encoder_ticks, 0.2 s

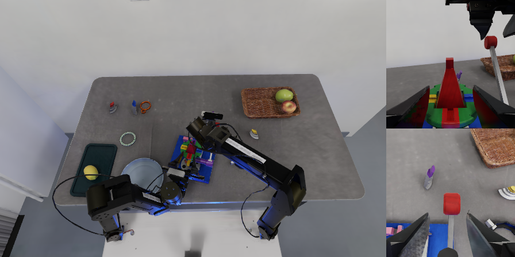R joints 46 93 85 -51 43 49, 355 -107 225, 72 -20 -67, -26 -97 1, 39. L joints -69 101 28 78 -53 4, 261 2 175, 96 -28 2, -29 -96 1, 46. Camera -121 -34 986, 53 2 -85, -1 -100 -3
2572,3107,3014,1465,2533,2603,39,1261,3196,2368,2935,1447,2098,46

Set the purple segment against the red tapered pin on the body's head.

2588,3113,3098,1366,2522,2643,40,1261,3196,2368,2935,1447,2098,47
